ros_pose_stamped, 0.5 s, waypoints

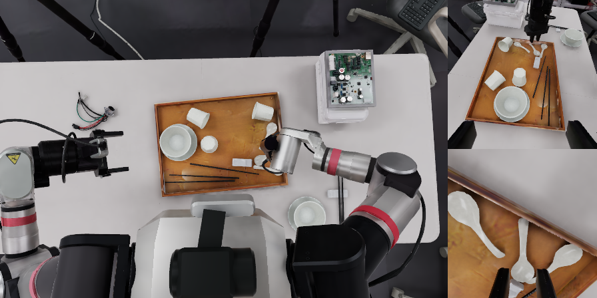R 218 -198 70, 0 0 -100, -85 -53 0, 25. L 226 262 300, 10 -81 -57, -98 -17 7, 88. Camera 187 -27 1106, 5 0 -100, -2 -100 0
right_pose: {position: {x: 0.2177, y: -0.1977, z: 0.0696}, orientation: {x: 0.875, y: -0.483, z: 0.000, w: 0.001}}
right_gripper: {position: 0.0248}
left_pose: {position: {x: 0.2255, y: 0.2618, z: 0.3003}, orientation: {x: 0.688, y: -0.560, z: 0.333, w: 0.320}}
left_gripper: {position: 0.0878}

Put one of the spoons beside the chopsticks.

right_pose: {position: {x: 0.2197, y: -0.1998, z: 0.0191}, orientation: {x: 0.876, y: -0.482, z: 0.003, w: 0.003}}
right_gripper: {position: 0.0254}
